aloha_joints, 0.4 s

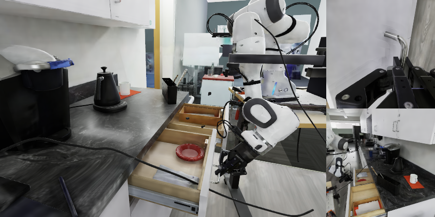R joints 38 67 22 -102 -116 128 72, 370 472 59, 67 1 -75, -73 19 -65, 10. Camera 562 1082 553, 5 -94 -34, -100 -5 0
[0.671, 1.166, 0.381, -1.781, -2.020, 2.228, 1.261, 0.11]

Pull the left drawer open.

[0.683, 1.162, 0.393, -1.799, -2.019, 2.213, 1.297, 0.03]
